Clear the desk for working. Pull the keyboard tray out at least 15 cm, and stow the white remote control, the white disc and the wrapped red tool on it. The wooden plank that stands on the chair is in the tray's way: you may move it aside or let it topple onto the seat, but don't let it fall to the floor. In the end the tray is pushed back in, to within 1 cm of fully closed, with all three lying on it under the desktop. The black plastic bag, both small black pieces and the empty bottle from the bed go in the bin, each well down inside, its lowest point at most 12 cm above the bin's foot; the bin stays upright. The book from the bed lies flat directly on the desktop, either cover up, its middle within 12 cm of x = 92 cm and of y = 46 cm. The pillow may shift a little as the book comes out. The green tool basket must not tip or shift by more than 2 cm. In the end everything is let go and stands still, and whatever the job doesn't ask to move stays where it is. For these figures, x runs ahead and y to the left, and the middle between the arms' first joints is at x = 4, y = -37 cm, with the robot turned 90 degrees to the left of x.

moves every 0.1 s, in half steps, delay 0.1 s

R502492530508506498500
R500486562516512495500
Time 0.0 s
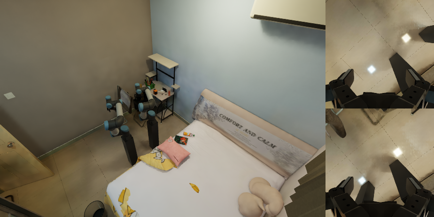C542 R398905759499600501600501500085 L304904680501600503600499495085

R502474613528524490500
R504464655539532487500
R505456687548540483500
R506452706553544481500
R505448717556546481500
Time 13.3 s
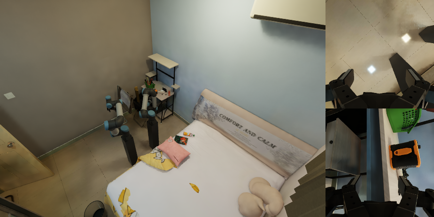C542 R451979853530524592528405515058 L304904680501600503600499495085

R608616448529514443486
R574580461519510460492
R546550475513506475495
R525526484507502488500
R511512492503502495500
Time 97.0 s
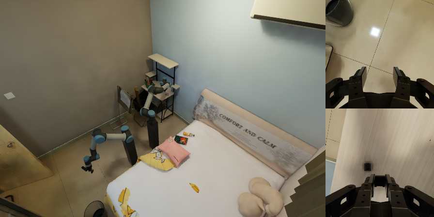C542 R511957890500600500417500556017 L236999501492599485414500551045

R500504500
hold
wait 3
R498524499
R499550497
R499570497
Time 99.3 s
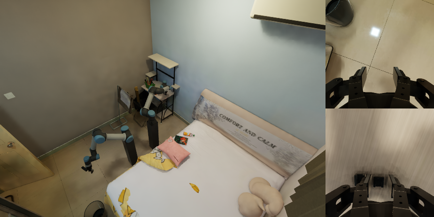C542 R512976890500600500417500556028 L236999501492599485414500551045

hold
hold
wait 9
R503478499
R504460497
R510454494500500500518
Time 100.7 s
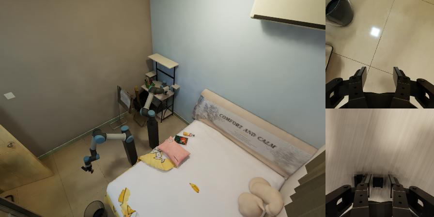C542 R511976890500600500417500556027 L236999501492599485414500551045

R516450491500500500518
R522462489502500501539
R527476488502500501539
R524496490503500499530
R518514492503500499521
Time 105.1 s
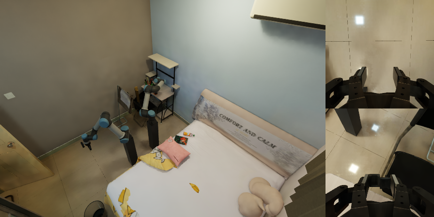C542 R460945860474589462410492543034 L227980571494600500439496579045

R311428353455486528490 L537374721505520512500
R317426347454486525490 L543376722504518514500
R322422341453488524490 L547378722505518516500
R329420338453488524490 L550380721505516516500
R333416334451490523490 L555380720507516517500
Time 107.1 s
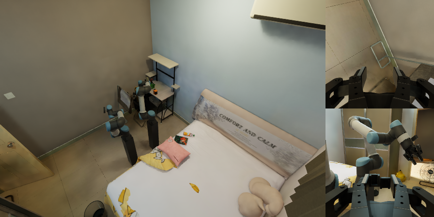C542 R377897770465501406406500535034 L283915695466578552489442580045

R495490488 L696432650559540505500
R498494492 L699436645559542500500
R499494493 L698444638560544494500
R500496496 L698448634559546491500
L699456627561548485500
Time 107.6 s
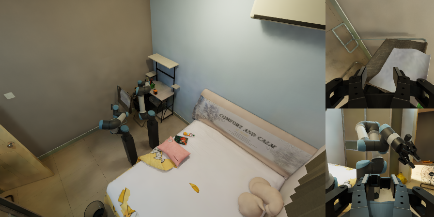C542 R376896768465499406406500535034 L312905719478557579506420559045

L701460624560550483500
L702466618560554478500
L704470614559556475500
L703474609560558474500
L700476605558558473500
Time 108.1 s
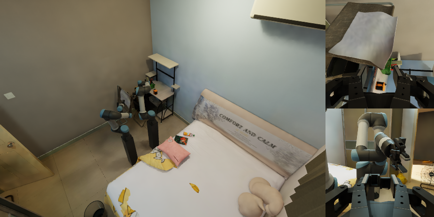C542 R376896767465500406406500535034 L342899738506530595509405530045

L673480588552552476500
L647484573544544478500
L601490548531530485500
L565494531519520490500
L537496516512510495500
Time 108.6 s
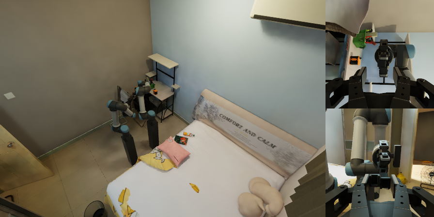C542 R376896767465500406406500535034 L366896751531504595502400504045

L519496508505506498500
L509496505
L505496503
L504498502
hold
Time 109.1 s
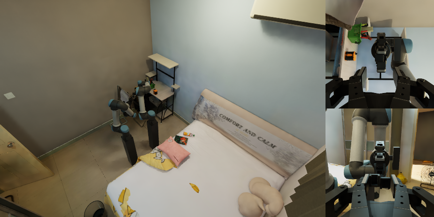C542 R376896768465500406406500535034 L370896752535500594500400500045

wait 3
L506500522
L514500544
L518500558
L522500564
L522500564
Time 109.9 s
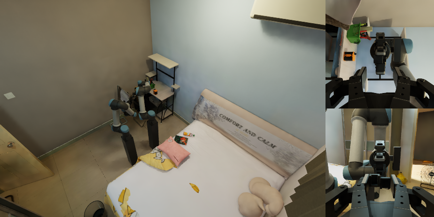C542 R376896768465500406406500535034 L371896756535500594501400500045

L523502563
L521502562
L522502560
L516502545
L510502531
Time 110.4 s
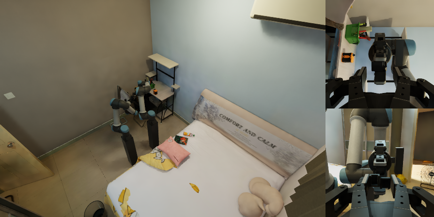C542 R376896768465500406406500535034 L374896766535500594500400500045

L507502517500500500460
L504502509500500500460
L503502504500500500460
hold
L499502497500500500468
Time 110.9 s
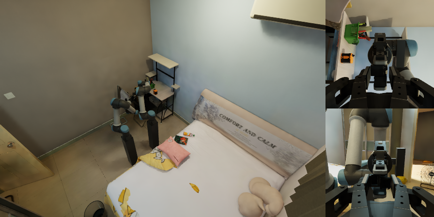C542 R376896768465500406406500535035 L376896769535500594501400500026

R500502500500500500465 L498502495500500500479
R500502500500500500466 L498502495500500500480
R500502500500500500466 L498502495500500500480
L498502495
L498502495
L498502495
L498502495
L498502495
L498502495
L498502495
L498502495
L498502495
L498502495
L498502495
L498502495
L498502495
L498502495
L498502495
L498502495
L498502495
R500500500500500500526 L498502495
R500500500500500500526 L498502495
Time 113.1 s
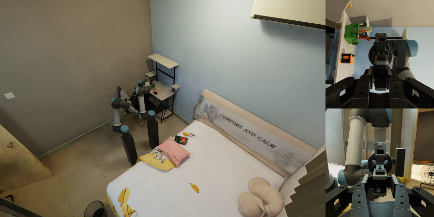C542 R376896768465500406406500535034 L376896769535500594500400500020

R500500500500500500526 L498502495
R500500500500500500526 L498502495
R498500499500500500524 L498502495
R498500499500500500510 L498500495
R500500500 L498500495
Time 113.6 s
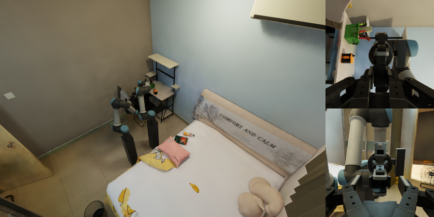C542 R376896768465500406406500535060 L376896769535500594501400500019

R500500500
R500500500
hold
L500496500
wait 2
L489498474
L479498447
L459500421495496502490
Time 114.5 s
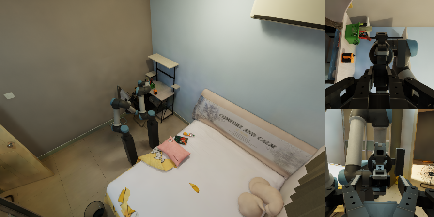C542 R376896768465500406406500535060 L375896767535500594501400500019

L442504402492492502490
R508500523 L402508392479480509490
R518502546 L367514384466468516490
R533504568 L334518382455458523490
R546508582503502499500 L311522378446450528490
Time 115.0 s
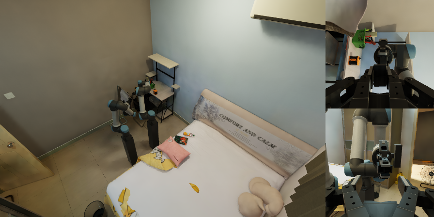C542 R376896770465500406406500535060 L365896753529508595503400507019

R575520584505504498493 L297526375443446530490
R598532579508508498493 L291528374440444531490
R634552567513512498484 L289530369438444530490
R661568556517514498484 L288532366437446527490
R683582545522516498478 L291536361436448525490
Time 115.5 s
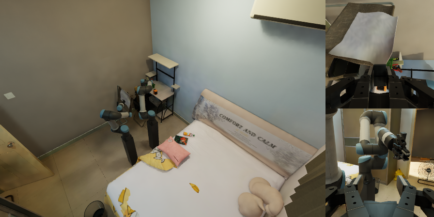C542 R388900782462503407407499538054 L335899736499538593512408538019

R694588538524518497481 L295538358438452521490
R700590534525518496477 L301540355439454515490
R702592531525518496481 L306542351441458511490
R705590525524518493477 L312548347443462503490
R705590521524518493481 L317552343445466497490
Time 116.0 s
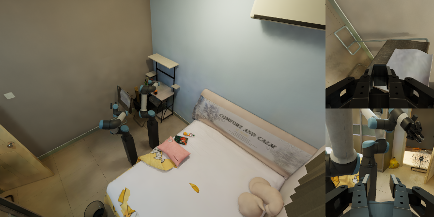C542 R417913788454514412411496545031 L305905715473563573507426567019

R707588513524518493477 L323558340447470492490
R708588507523518492480 L330562336449472486490
R710586496521518491482 L336568333452474480490
R709586489520518488485 L340572330453476477490
R709586480518518487491 L345578329454478475490
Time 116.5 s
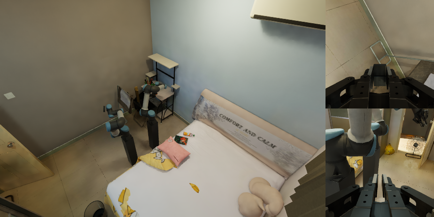C542 R448926791447527419415493553007 L278914691466581548493447585019

R709586473518518487500 L349580326457478474490
R709584464517518486500 L355584323460478473490
R709582455515518485500 L362588319463478473490
R707580447513518484500 L371592315466478475490
R706578440511518483499 L377596312470478476490
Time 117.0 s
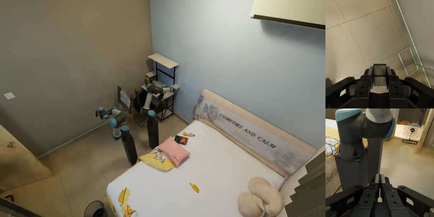C542 R479939787442538428420494560001 L256926665473593525477469592019

R705576434511518483499 L388600309473480478490
R705576430510516482499 L394602305476480478490
R700574430510516482499 L405606302479480480490
R696572429510516482499 L413610300483480481490
R670562440509514484499 L424614297486480483490
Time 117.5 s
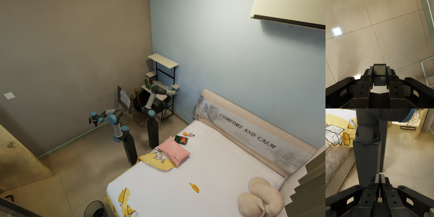C542 R509950778440547435426497567001 L239940637482598509465485592019

R644552449508512486499 L431616296490480485490
R600536463506508489499 L440618294493480487490
R563522477504506493499 L446620295495480488490
R534512487 L451620293497480489490
R517506493 L453622294499480490490
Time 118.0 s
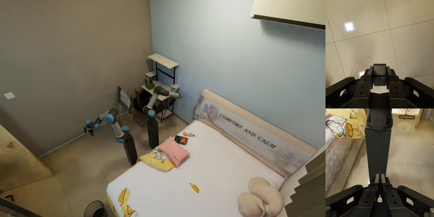C542 R529957771439553441430499571001 L229957607489599502455493589019

R511502497 L456622293499480490490
R505502498 L458622293499480490490
R505500498 L467622290498478492490
L472622289498474492490
L482622287494472494490
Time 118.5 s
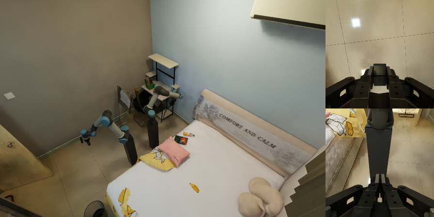C542 R530958770439554441430499571001 L222975576494600501446496584019

L487622286493468496490
L499620285490464497490
L507620283488462498490
L519618282487458500490
L528616283484456500490
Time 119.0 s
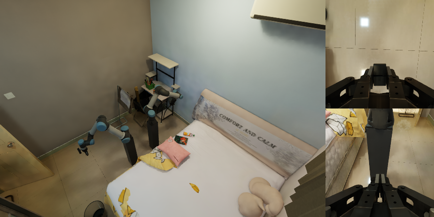C542 R531958770439554441430499571001 L220992545496600496432500574019

L539612282482452504490
L547610284479448505490
L559608284478446506490
L567606286476444507490
L575604288475442509490
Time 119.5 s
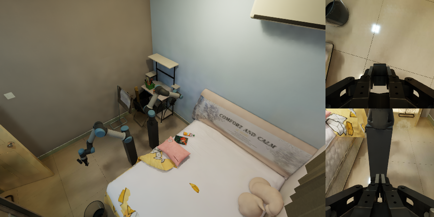C542 R531958770439554441430499571001 L226999513496599485416505555019

L581602289473440508490
L584600288472438510490
L586600289472438510490
L587600290472438510490
L589600291472438510490
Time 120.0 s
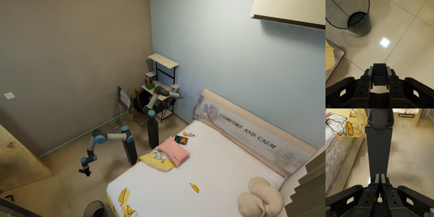C542 R531958770439554441430499571001 L237999481498596470404506526019

L587600295472438510490
L588598297472438510490
L577586326477446508490
L568574350480454507490
L549554397486468504490
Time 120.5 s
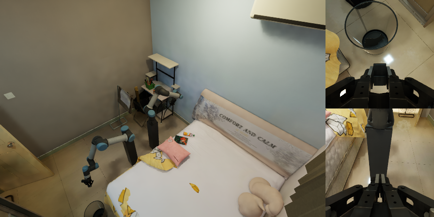C542 R531958770439554441430499571001 L248999451504590457400502494019

L533538436492480502490
L521524466496490500490
L514518483
L511514492
L509512496
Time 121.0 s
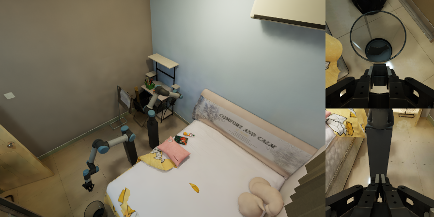C542 R530958770439554441430499571001 L252999441507588454401500484019

L507510499
L504506500
L502504501
hold
hold
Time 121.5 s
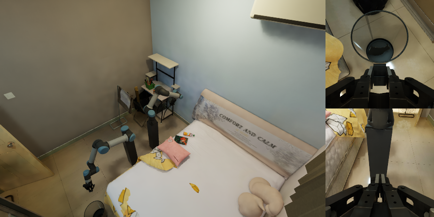C542 R530958770439554441430499571001 L253999441508588454401500484019

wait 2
L499526493496504500490
L500556487491508500490
L503600470487512500490
L506636455484516500490
L513656439487514500490
L518666425488512500490
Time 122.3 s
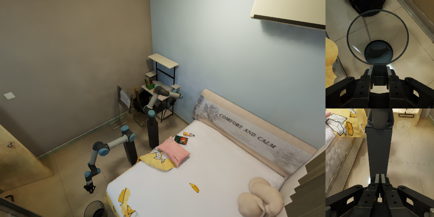C542 R530958770439554441430499571001 L254999438506586450401500488019

L524668415491508500490
L527666410496504500490
L527654412
L525644416
L521620429
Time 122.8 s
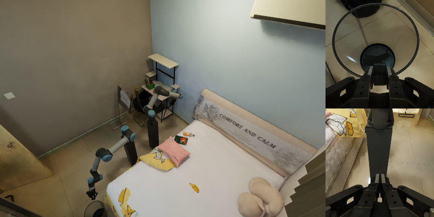C542 R530958770439554441430499571001 L257999425504584446400500492019

L517600441
L513584450
L510572457
L506552469
L504534480
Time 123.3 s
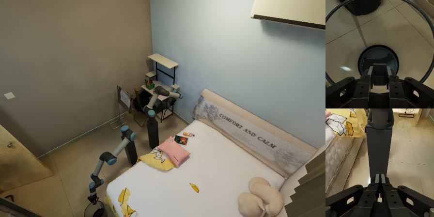C542 R530958770439554441430499571001 L259999416504584446400500492019

L503518490500502500517
L503510495500502500517
L501504498500502500517
L500502500500500500517
L500500500500500500512
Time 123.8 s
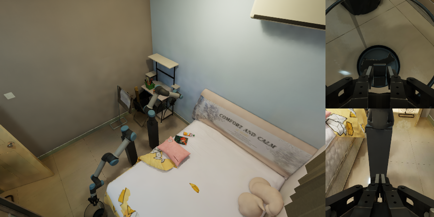C542 R530958770439554441430499571001 L259999414504584446400500492030

hold
hold
hold
hold
hold
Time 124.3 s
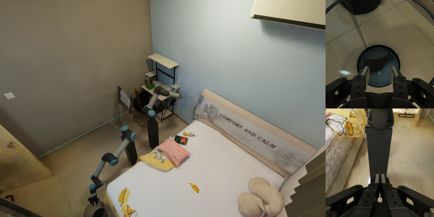C542 R530958770439554441430499571001 L259999414504584446400500492036

L498496499
L497494496
L497494496
L497494496
L496496498
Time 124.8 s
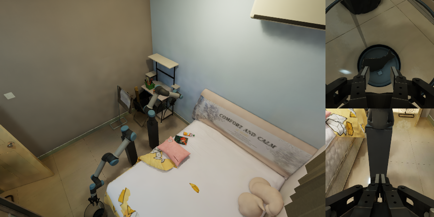C542 R530958770439554441430499571001 L259999414504584446400500492036

L498496499
hold
hold
hold
hold
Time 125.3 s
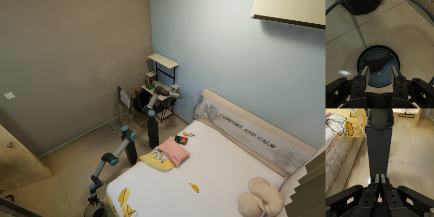C542 R530958770439554441430499571001 L259999414504584446400500492036

hold
L495474518
L489448533
L481400560
L473360583
L476328603503502499500
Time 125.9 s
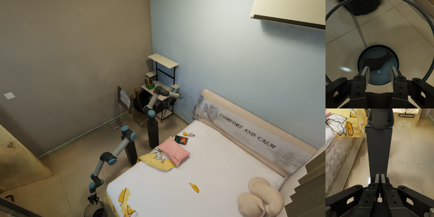C542 R530958770439554441430499571001 L258999417504584446400500492036

L482308616
L503294625509504500509
L521286628513506500509
L545284630519510499517
L561284629523512499517
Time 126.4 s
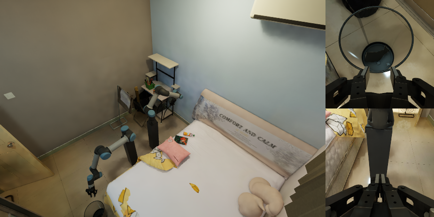C542 R530958770439554441430499571001 L256999434504586449400500493039

L575286630525512500518
L582286629528514499516
L589288629530514500518
L593290626530514500517
L604294623530510500519
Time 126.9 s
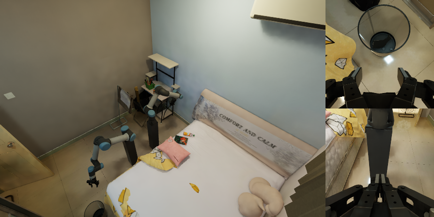C542 R530958770439554441430499571001 L267999452501592460400501500060

L615298620530508500517
L629306614527504501518
L643314610527502501516
L661324602524496502509
L675334596524492502507
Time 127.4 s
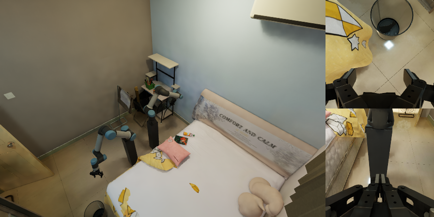C542 R530958770439554441430499571001 L284997469499596474400500504081

L690348586522488501500
L703358579520484502500
L714372571518480501500
L722380565517476502500
L727388560515474501500
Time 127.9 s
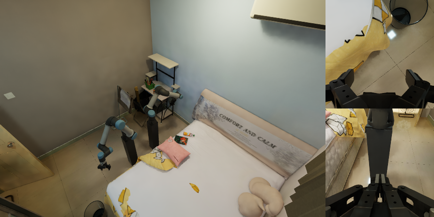C542 R530958770439554441430499571001 L312974482500599484400499497085

L731392558515472501500
L732396559515472501500
L733400561513470500500
L734404569512468500500
L734410573509466500500
